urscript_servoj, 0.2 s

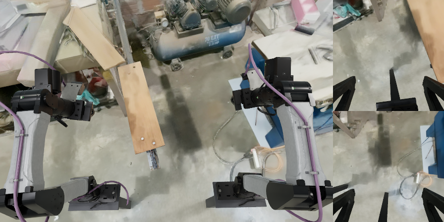R joints -3 74 86 -73 -8 -12, 291 -302 1004, 49 11 -87, 19 -98 -2, 90. L joints 4 73 85 -79 5 11, 263 315 985, 38 -6 -92, -14 -99 0, 90. Camera -90 -15 1625, 47 1 -88, -2 -100 -2
servoj([-0.0503, 1.2902, 1.5078, -1.2810, -0.1326, -0.2031]) # right
rq_move(0) # right
servoj([0.0750, 1.2808, 1.4757, -1.3863, 0.0830, 0.1996]) # left
rq_move(0) # left

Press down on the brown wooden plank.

servoj([0.0611, 1.3149, 1.4624, -1.1623, -0.1939, -0.1977]) # right
rq_move(33) # right
servoj([-0.0372, 1.2700, 1.4247, -1.3824, 0.0298, 0.1649]) # left
rq_move(27) # left
